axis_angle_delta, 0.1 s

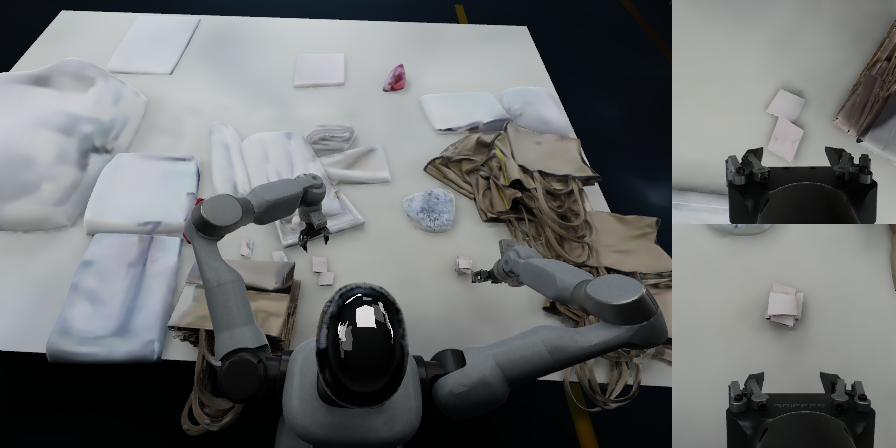R 413 -483 142, 25 -1 -97, 0 -100 1, 68. L 513 117 162, -12 -7 -99, -48 88 0, 76. Camera -155 41 1343, 55 1 -84, 3 -100 2

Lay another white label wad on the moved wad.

right position: 0.0 0.0 0.0; rotation: 0.63 0.41 -0.66 0.1; gripper: 6.9
left position: 0.3 -0.3 -1.6; rotation: 0.14 -0.28 -0.95 3.6; gripper: 7.5
